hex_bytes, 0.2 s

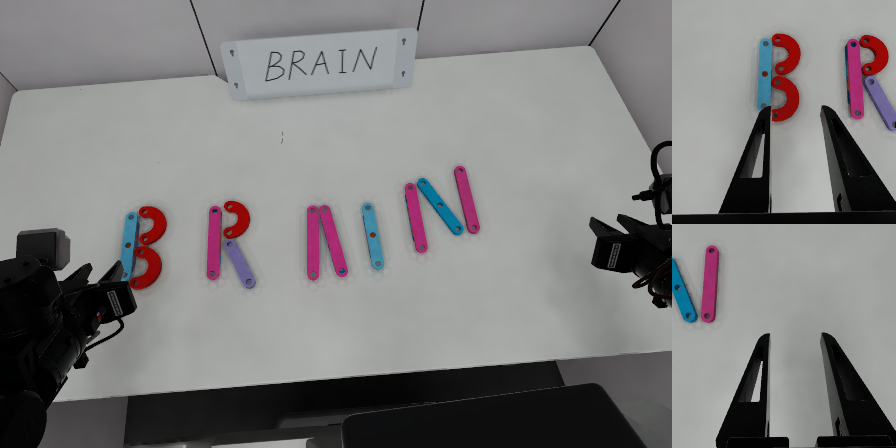R 373 553 243, -7 62 78, 99 -1 10, 33. L -304 552 175, -8 62 78, 99 0 10, 33. Camera 712, 0 91 40, 100 0 0

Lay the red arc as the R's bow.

done
